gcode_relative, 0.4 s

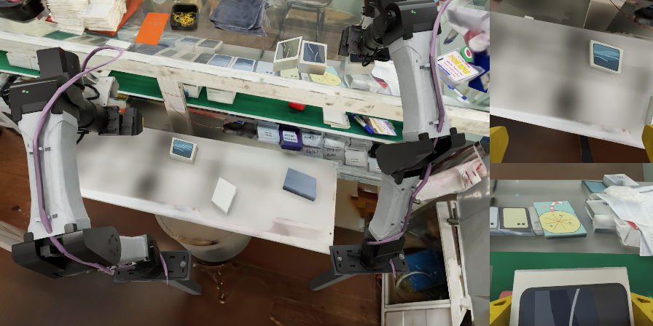R 463 -273 369, 64 -16 -75, -23 -97 1, 65. L 277 351 320, 46 -1 -89, -3 -100 0, 94. Camera -141 41 849, 50 0 -87, -3 -100 -1

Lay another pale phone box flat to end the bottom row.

T1 G91 G1 X10.2 Y1.0 Z-26.3 A0.3 B3.2 C0.2 S49.2
T2 G91 G1 X0.0 Y0.0 Z0.0 A0.0 B0.0 C0.0 S94.4
